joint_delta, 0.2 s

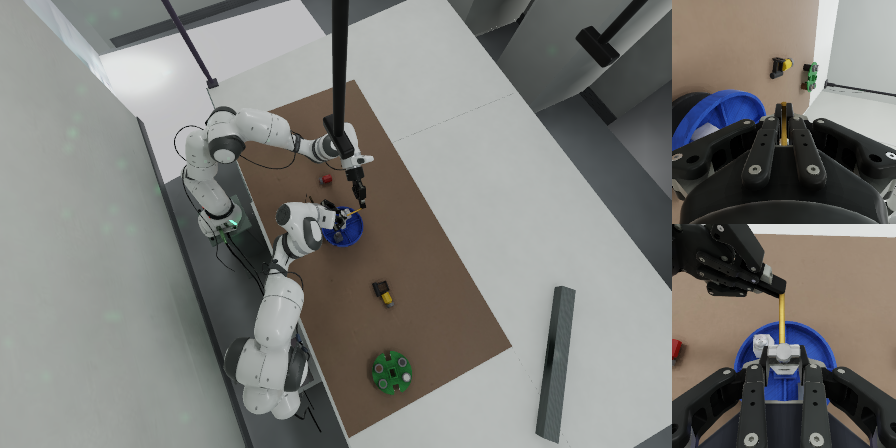R joints 2 2 49 -116 -46 134 79, 476 43 250, 63 1 -78, 2 -100 1, 31. L joints 12 20 -34 -103 -59 116 20, 582 57 214, -13 -88 -46, 0 -46 89, 7. Camera 273 -331 1453, 13 28 -95, 91 -42 0

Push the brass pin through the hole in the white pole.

R500500500500500500500469 L499497501499502500493493
